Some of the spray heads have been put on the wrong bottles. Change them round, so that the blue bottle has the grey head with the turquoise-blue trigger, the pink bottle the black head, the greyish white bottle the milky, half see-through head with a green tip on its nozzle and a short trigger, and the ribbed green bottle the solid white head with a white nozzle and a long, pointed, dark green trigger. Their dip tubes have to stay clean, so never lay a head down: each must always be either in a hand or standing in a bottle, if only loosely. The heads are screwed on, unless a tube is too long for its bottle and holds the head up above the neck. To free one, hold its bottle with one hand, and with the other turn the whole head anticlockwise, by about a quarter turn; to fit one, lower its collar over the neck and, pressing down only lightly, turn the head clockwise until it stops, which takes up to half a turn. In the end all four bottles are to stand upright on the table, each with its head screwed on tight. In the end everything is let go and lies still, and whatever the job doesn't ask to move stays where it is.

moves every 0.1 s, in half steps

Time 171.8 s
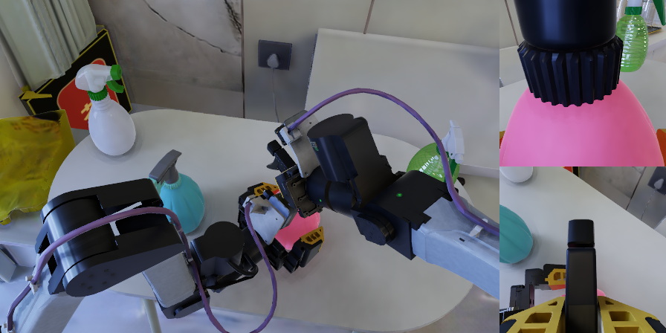C558 R517662353459568561583500556016 L523688352576512564564501424092

L490520503496498504500
L499514508
L503512510498498500500
L504512506
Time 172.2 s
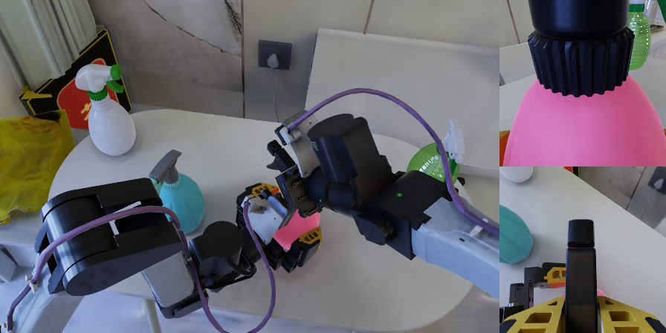C558 R517662353459568561583500556016 L522688352575513564565501424092

L506510500498500500500
L508510499
L508510499
L506510500
L506512500
L506510500
L508510499
L506510500
L506510500
L506510500
L508510499
L506512500
L506510500
L506510502
L506510500
L506510502
L506510502
L504510502
L504510502
L506510500
L506510500
L506510500
L504510502
L504510502
L504508502
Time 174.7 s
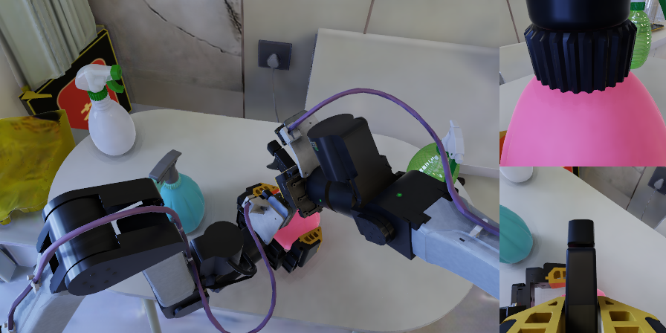C558 R517662353459568561583500556016 L522689352575513564565501424092

L504506502
L504506502
L502508502
L502508500
L502506500
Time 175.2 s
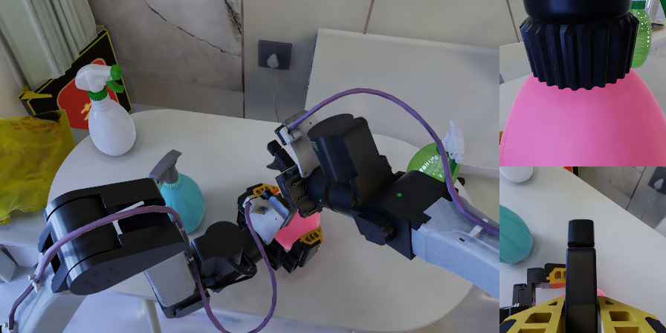C558 R517662353459568561583500556016 L522689352575513564565501424092

hold
L500502500500500500480
R498500502 L500502500500500500480
R498498502 L500504500500500502486
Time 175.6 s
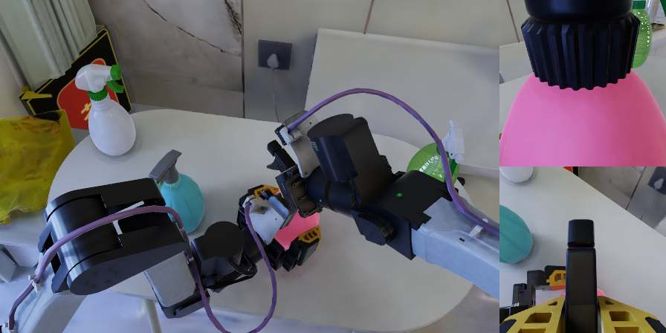C558 R517662353459568561583500556016 L522689352575513564565501424085

R496496502 L500508500498500502488
R498510504 L500508500498500502488
R500524504498502500490 L500508500498500502488
R502522506498510500490 L502506498
R502520504498518500490 L502502498500500500490
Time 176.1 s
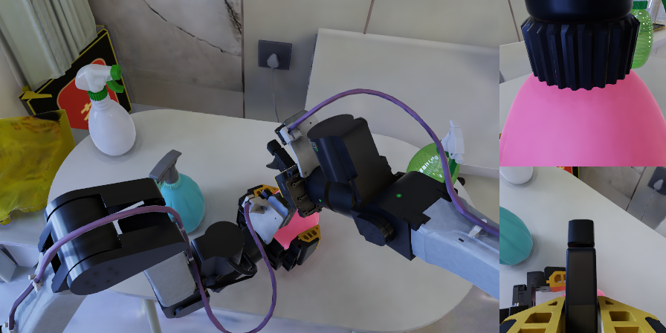C558 R516662353459567562584501555016 L522689353575513565565500424085

R511512509500534500490 L502498498
R513506513502546500490 L502496498
R517508511502556498490 L502492498
R521510507500560498490 L502490498502502500490
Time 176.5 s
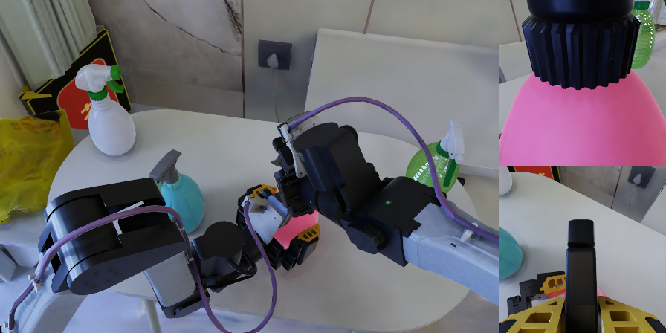C558 R517662354470566569592501538016 L522689353574513566566500425085

R522512504498562496490 L502490498
R526512500496560496490 L504490496
R526512498496560496490 L504490496
R526512496498558496490 L504490496
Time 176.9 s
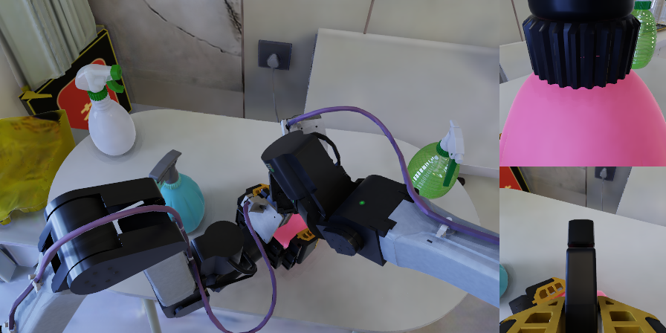C558 R518662354489566574599502513016 L522689353574513566566500425085

R524510496498558496490 L504490496
R524510494498558496490 L504490494
R523508492500558496490 L504490494
R523508490500558498490 L504490494
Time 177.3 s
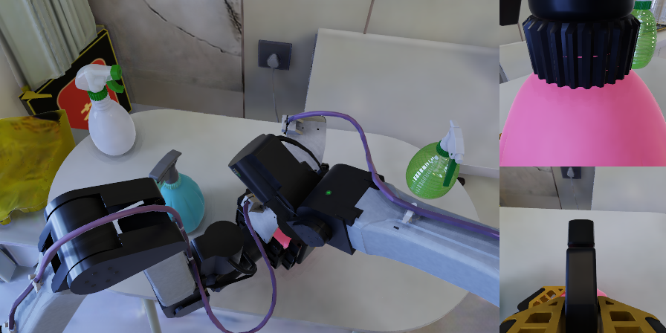C558 R519662354508566574599502487016 L522689353574513566566500425085

R521508490500556498490 L504490496
R521506490500556498490 L504490496
R521506488502556498490 L504490494
R519506487502556498490 L504490494
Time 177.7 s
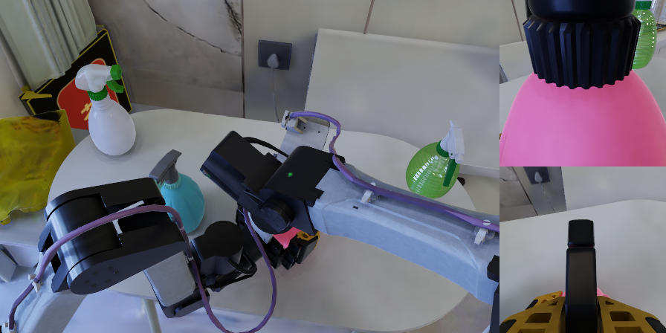C558 R520662354526567570593502463016 L522689353574513566566500425085

R519506487502554498490 L504490494
R519506485502554498490 L504490494
R500500500500500500490 L500500500
R500500500500500500490 L500500500
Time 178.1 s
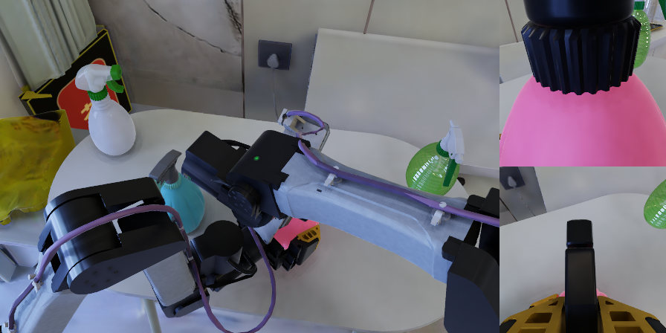C558 R521662353538567564587498450016 L523689352576513564564500423083

L500500500500500500490
L500500500500500500490
L500500500500500500490
R502506502
R506510502496502500490
R508510501496510502490
R506510502496516504490
R512510497496532504490
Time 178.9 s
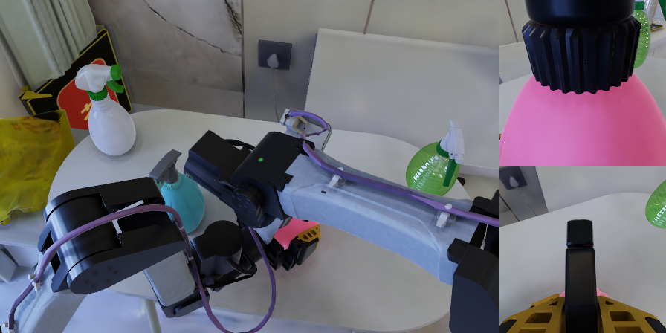C558 R521662353537568563587499450016 L523689352576513564564500423083

R518510493496548502490
R500500500500500500490
R500500500500500500490 L500500500500500500490
hold
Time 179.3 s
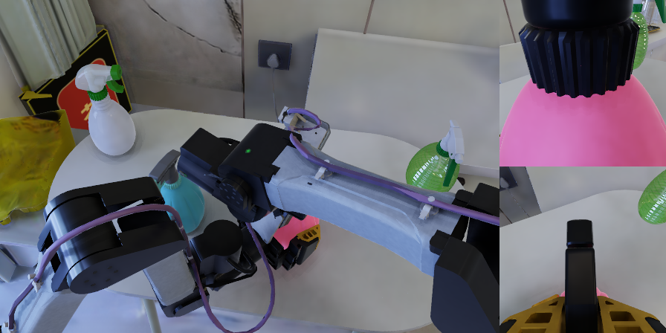C558 R521662353541568561584498445016 L523689352577513563564499423082

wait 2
R500502502500500500490 L498502502
R502504502502500502490
R502502502502500504490 L498500506500488500490
R504500504502500506490 L497500510500480500490
R506502502502502506490 L491506513498464500490
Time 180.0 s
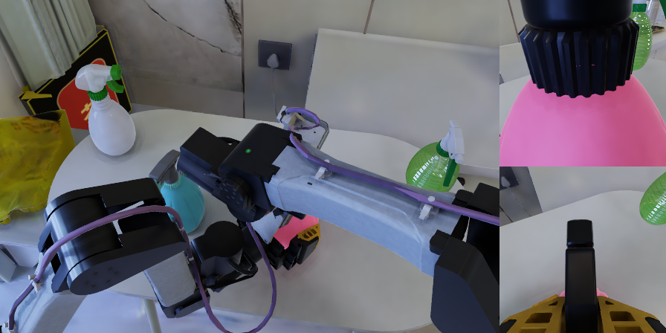C558 R521662353541568561585497447016 L523689353575513565566499425082

R500500500500500500490 L500500500500500500490
R500500500500500500490 L500500500500500500490
hold
hold
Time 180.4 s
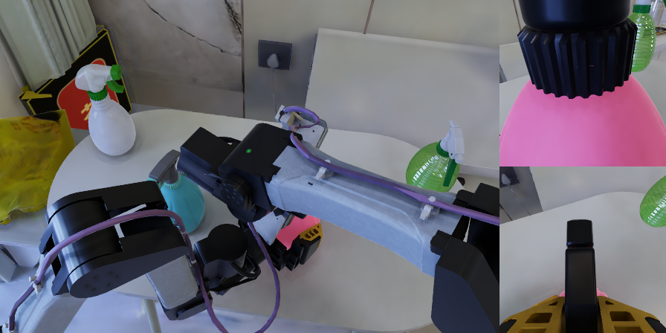C558 R521661353540568561585496448016 L523689352573513567568498426082

hold
R500500500502502502529
R500500500502502502529
R500500500502502500523
R506498500
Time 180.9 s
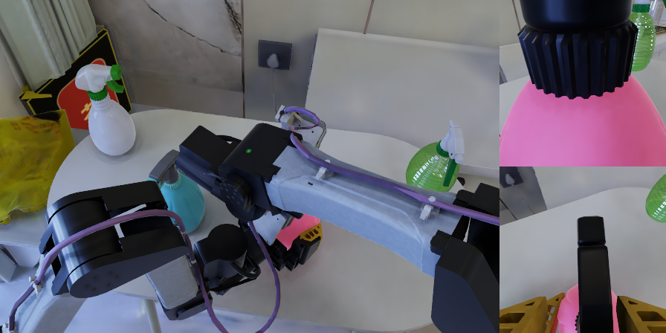C558 R519662354538569561585500447043 L523689352573513567567499426082

R503480492502494496500
R497464484504488498500
R490436477508482503500 L506490496500502496490
R486408471513478507500 L511480491502504494490
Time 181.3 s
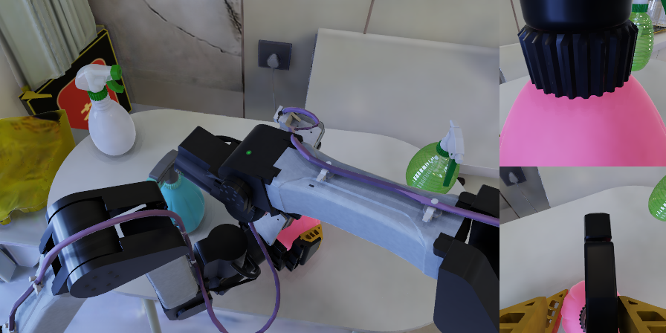C558 R518660353535570563586502450043 L523689352574513566567499426082

R484394469517476511500 L519488487502504496490
R484396475519478513500 L525498484502506496490
R484418479521478516505 L529502484500506496490
R485436483526478520505 L531504484500506498490
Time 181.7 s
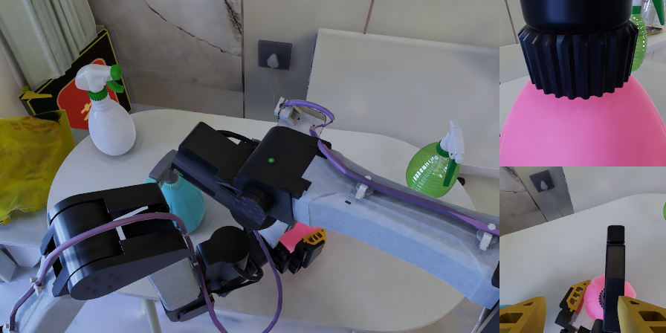C558 R514649349521567571590514459046 L525688350575512565565499424082

R492448477530478522507 L523508490500504498514
R500458470534478520505 L518508493500502498512
R501460466538478519508 L505502492500502500509
R505458466542478521505 L495492486
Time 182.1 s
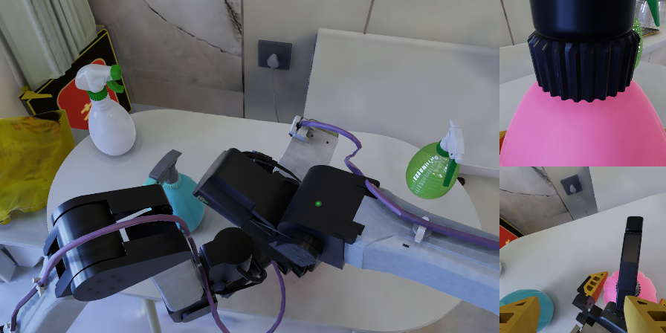C558 R513646343504561579591530472055 L526688350576512564565499424092

R511456465544482521507 L482480477
R515456465546484521505 L469466466500504498500
R515458463546484521508 L461452459500504496500
R517464461544484521505 L456450453498506494500
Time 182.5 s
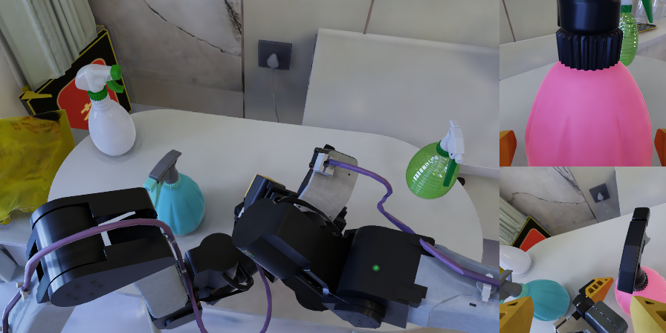C558 R514645335487547587589544489064 L520686345576514563564500423092

R517466461544484521507 L452468449496506496500
R517470461542486523505 L450484450494506500500
R517474459540486521508 L453496461492506507500
R517476459538486521505 L456500475493506513500
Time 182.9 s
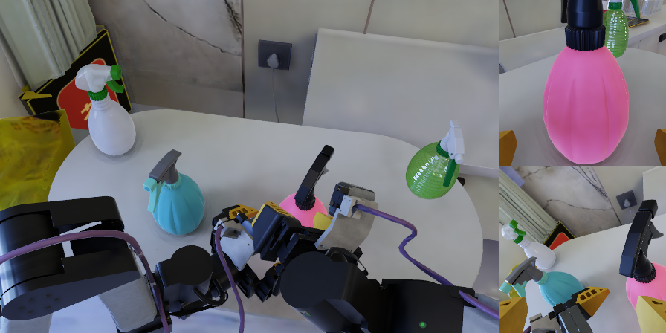C558 R515646327472531591584553508072 L512684339578517560561500421092

R515478459538486519507 L470484498498508522490
R513482459536488519505 L479478512500510532490
R507488463533488516507 L476474528501508546488
R506492467529490512505 L476480530502508556493
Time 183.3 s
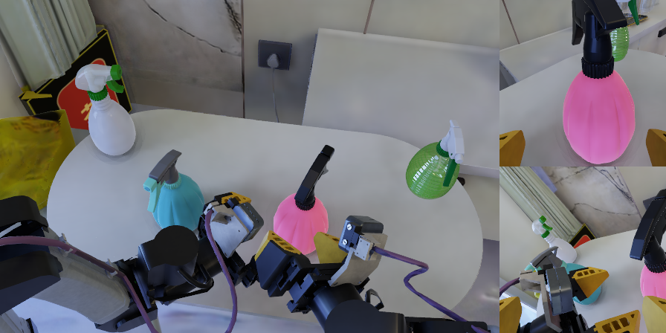C558 R515648321460518590579557523079 L508677340578521559559506419080

R498504474527490506507 L476484534499506566489
R488512477526490500505 L472492532493504575493
R479518484524490496508 L462496533486502577489
R471520486521488492506 L454496531480498576492
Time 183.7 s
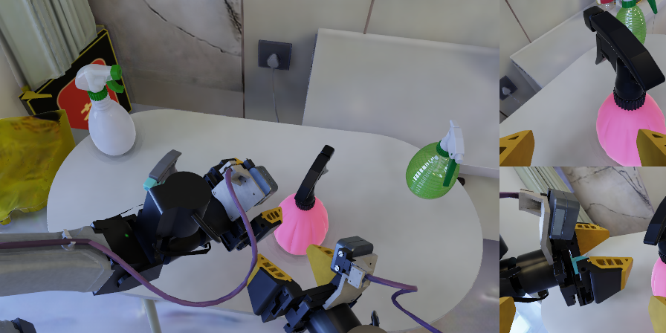C558 R512653317453509588577552536090 L507664350570539560555524420065

R464520503519490491500 L438500527467492569489
R459520515519488489500 L427500519458488561493
R442512528519488491500 L415502510448478550489
R431506537519488491500 L410504503439472545493
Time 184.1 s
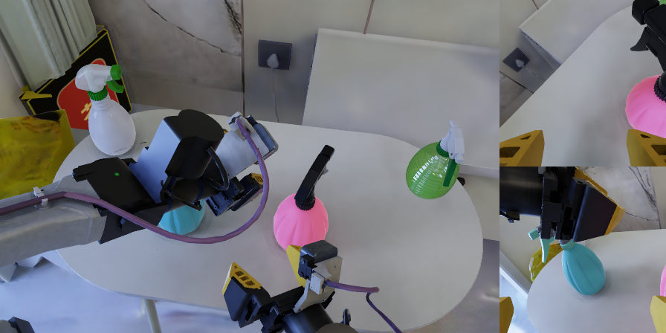C558 R504662319450510586582539542091 L500657357555561557555525421051

R423506544521488488500 L405504493435466539491
R417498550523490492500 L405506487432462535495
R420502556525492492500 L402514475430460533500
R424508558527494490500 L399514467428458531500
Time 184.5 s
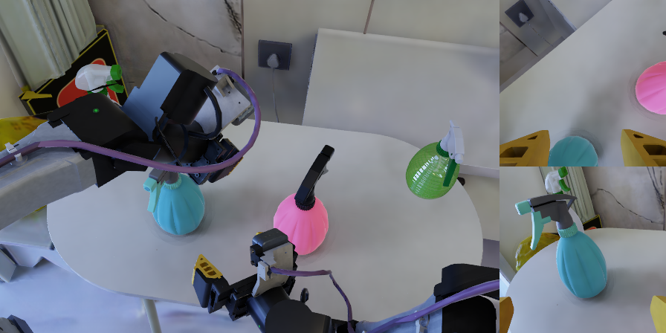C558 R492671328449512585585526547091 L490651360539578549567512427045

R426510558529494488500 L401514461428456529500
R426510558529494488500 L403514459428454529500
R430512555529494490500 L408524453428454529500
R436514553529494490500 L412530448428456527500
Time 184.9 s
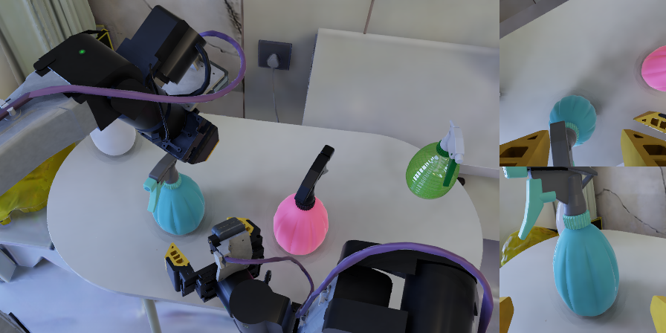C558 R481680338449509585586512550091 L479649361524591533580500440045

R447512544525494490500 L422536444434462527500
R456508535523496492500 L432532445440466525500
R474494522518498497500 L450524452455478519500
R487488511512498499500 L465516460469486514500
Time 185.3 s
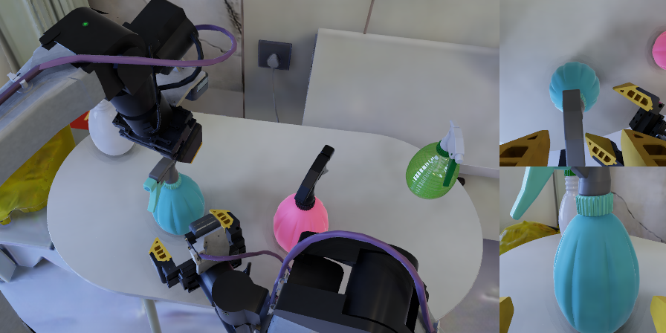C558 R474685343448506585585504552091 L473652358515598516588495452045

R496482504508500501500 L473510466479492512500
R498480504506500504500 L478508472481494511500
R505488508504504500500 L479506484489494513500
R511496511502508498500 L479504493495496512500
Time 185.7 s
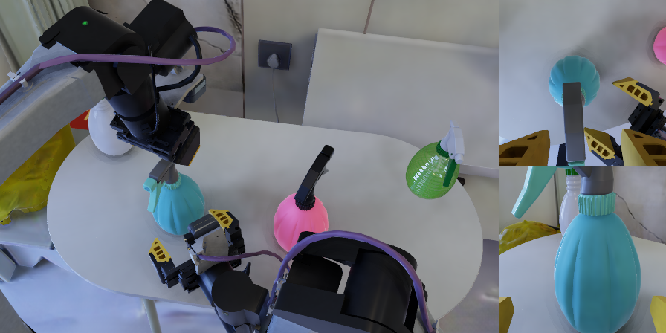C558 R474686343448506585585503552091 L472652357514598514588494453045

R511496511502508498500 L480506495495496512500
R509496509502508498500 L479506493493496513500
R509496509502506498500 L479506491493496513500
R509496509502506498500 L479506491493496513500
R509496509502506498500 L479506490493496513500
R509496509502506498500 L479506491493496513500
R509496509502506498500 L479506491493496513500
R507496508502506498500 L479506490493496513500
R504496506 L479506490493496513500
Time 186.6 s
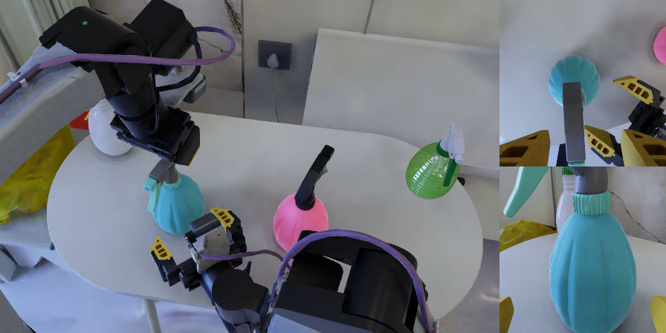C558 R475686344449507586586503551091 L472652357514598514588494453045

R502494504 L479506491493496513500
R500494504 L479506491493496513500
R500494502 L479506490493496513500
R500494502 L479506491493496513500
R500494502 L479506491493496513500
R500494502 L479506491493496513500
R500494502 L479506490493496513500
R500494502 L479506490493496513500
R500494502 L479506491493496513500
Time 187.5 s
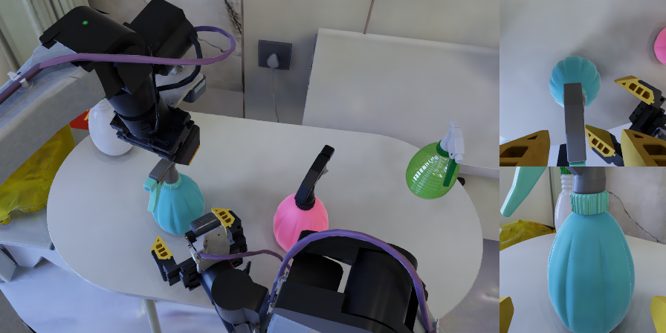C558 R475686344450507586586503550091 L472652358514598515588495453045

R500494502 L481506491493496511500
R500494502 L481506491493496511500
R500496500 L481506489493496511500
R500496500 L481506489493496511500
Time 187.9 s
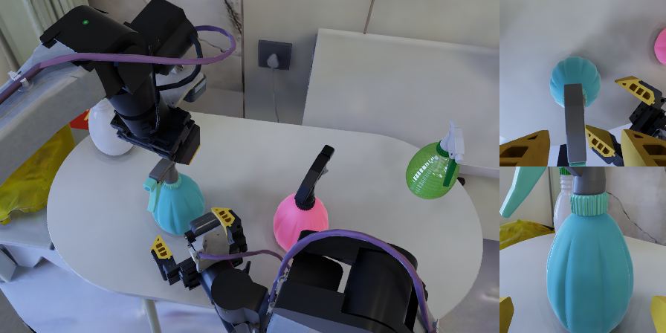C558 R475686344450507586587502550091 L472652358514598515588495453045

R500496500 L481506489493496511500
R500496500 L481506489493496511500
R500496500 L481506489493496511500
R500496500 L483506491493496511500
R500496500 L487504493494496506500
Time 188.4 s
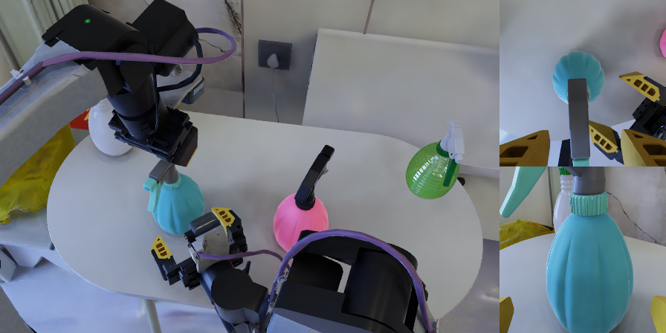C558 R475686344450507586587502550091 L471652357510599513589497454045

R500496500 L492502495
R500496500 L494500496
R500496500 L494500496
R500496500 L494500496
R502494502502500500500 L487514489494498506500
R506492504 L479526482491494509500
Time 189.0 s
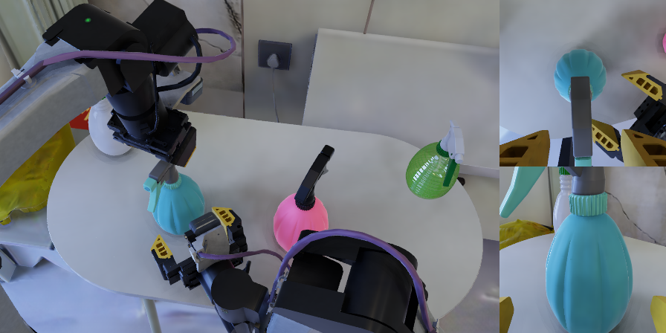C558 R475686344450507587587501550091 L470653357509599512589497455045

R499494512504502498500 L479552482481494513500
R491498517504504500500 L481572483475496518500
R486496521506504500500 L487570489477498518500
R486504523 L491566487477498516500
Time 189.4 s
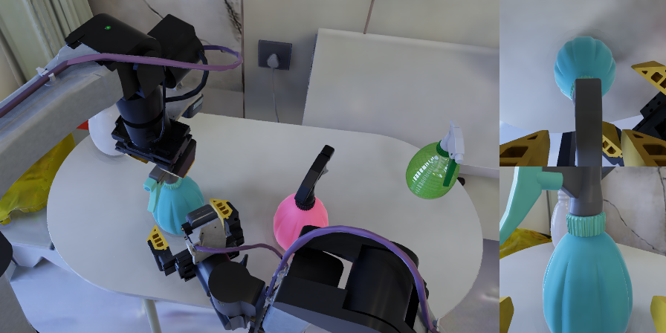C558 R474682347452503588588502548091 L468661356502600503590499456045

R492518525502504496500 L491544487485498511500
R492528525502504494500 L491528487489498509500
R490532525502504494500 L491518487492500507500
R488530523502504496500 L491516487492500505500
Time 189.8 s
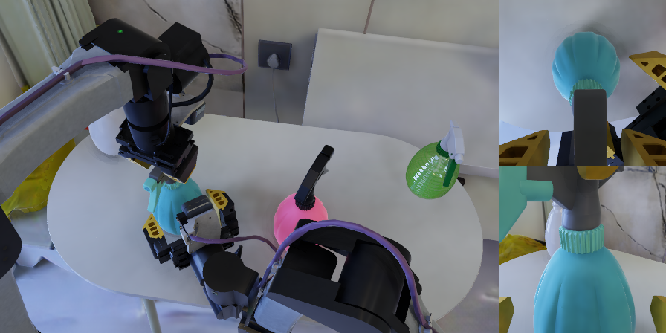C558 R472682352454501589589502546091 L468664356500600501590500457045

R490528525 L491516487492500505460
R488528527502504496500 L491516487494500504460
R488532527 L495508490496502504475
R486538527502504496500 L498502494498502502484
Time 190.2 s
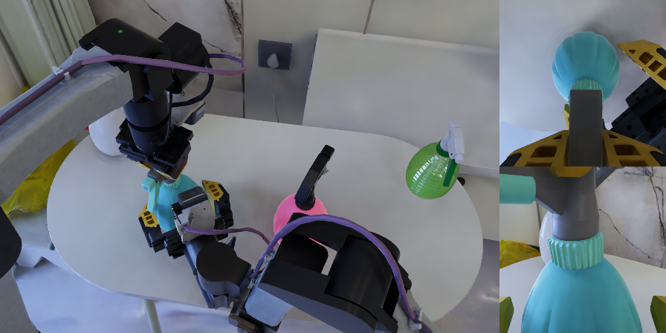C558 R470682357457498590590502543091 L468664356500600501590500457016

R490542523500504494500 L498502494498502502484
R489542519 L498502494498502502484
R493538515 L497502492
R495538512 L498502494
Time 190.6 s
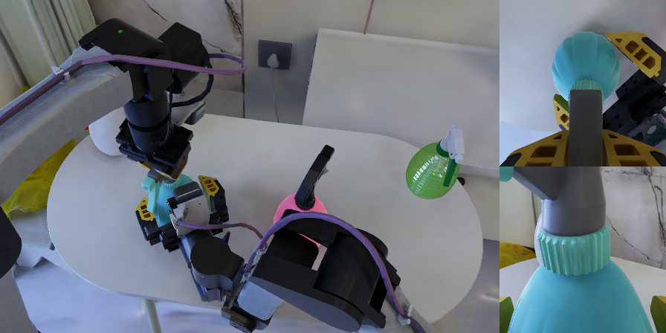C558 R469684360459497591591502541091 L468664356500600501590500457016

R496538506498500494500 L498502494
R498538500498500494500 L498502494
R498534496 L498502494
R498528494496498498500 L498502494
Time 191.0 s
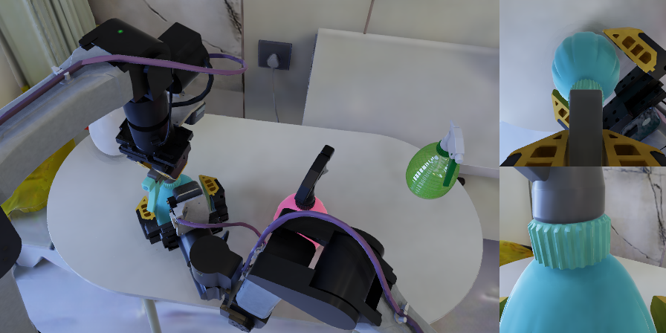C558 R469685361459498591591502541091 L468664356500600501590500457016

R498526494 L498502494
R498526494 L496502494
R498526494 L496502494
R498526494 L496502494
R498526494 L496502494
R498524494 L496502494
R498516496 L496502494
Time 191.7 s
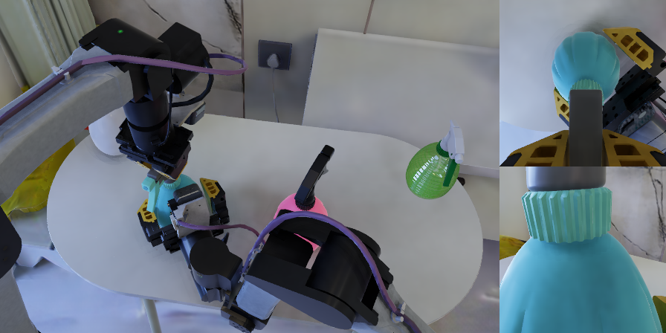C558 R469688361459499591591501541091 L468664356500600501590500457016

R498506498 L496502494
L496502496
L496502496
L496502496
L496502496
L496502496
L496502496
L496502496
L496502496
L498502496
L498502496
L498502496
L496502496
L496502496
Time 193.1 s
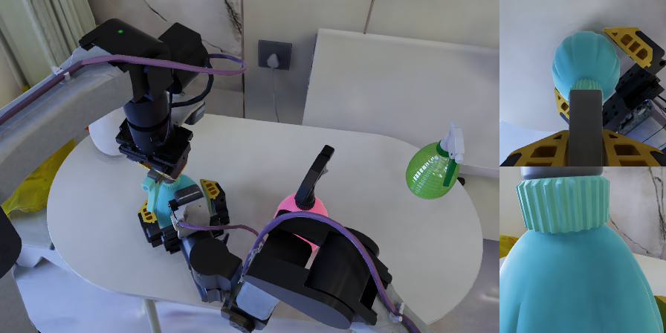C558 R469688361459500591591501541091 L468664356500600500590500457016

R500498502500500500481 L496502498
R498496504502502502481 L494500498
R502496504500502502488 L496500498
R500496502500502502490 L496500498
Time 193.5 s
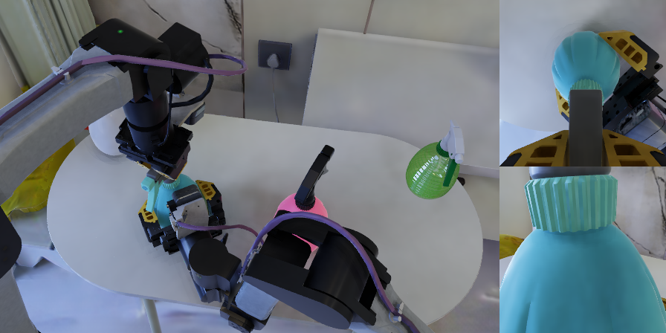C558 R468688361458499591591502542083 L468664356500600501590501456016

R502496502500502502490 L496500498496500502490
R502496502500502502490 L496502500494500504490
R502496502 L492500501492506505490
R502496502 L490500499488514507490
R502496502 L488500499486528507490
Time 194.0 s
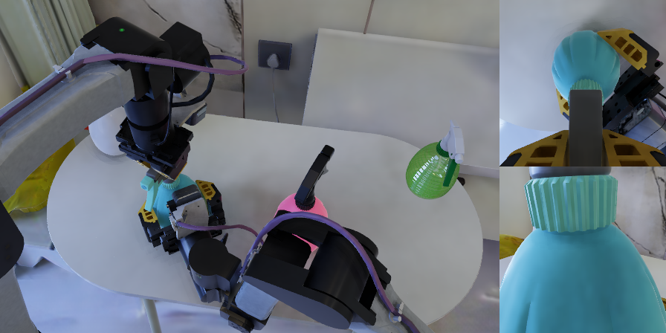C558 R468688361458499591591502542083 L468664356499600500588501452016

R502496502 L488502499486540507490
R502496502 L486504497488548507490
R502496502 L486506497490550507490
R502496502 L486506495490552507490
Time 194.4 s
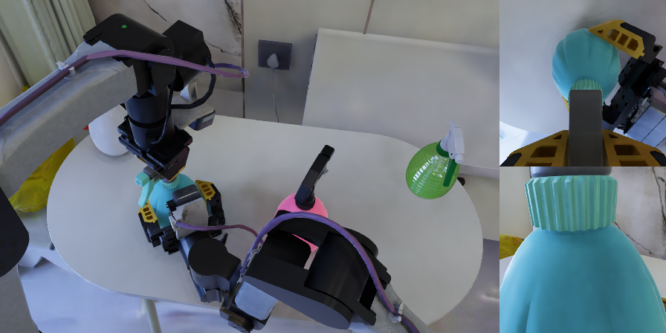C558 R468688361458499591591502542083 L468664357498600498575501434016

R502496502 L486508495490552507490
R502496502 L484510495490552507490
R504496502 L483512493490554507490
R504496502 L483512493490554507490
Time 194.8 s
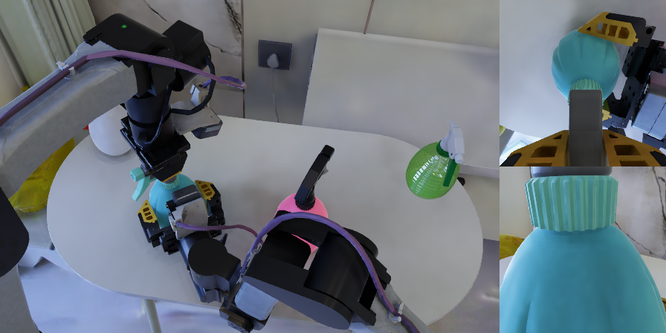C558 R468688360458499591591502542083 L468664357497600499555501417016

R504496502 L483512493490554507490
R504496502 L483510493492554507490
R504496502 L486510495492554507490
R504496502 L486510495492554507490
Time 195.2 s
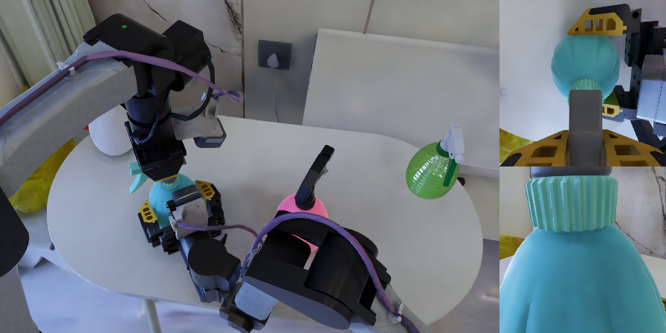C558 R468689360458499591591502542083 L468664357496600500532501405016

R504496502 L486508495494554506490
R504496502 L486508495494554506490
R500500500 L500500500500500500490
R500500500 L500500500500500500490
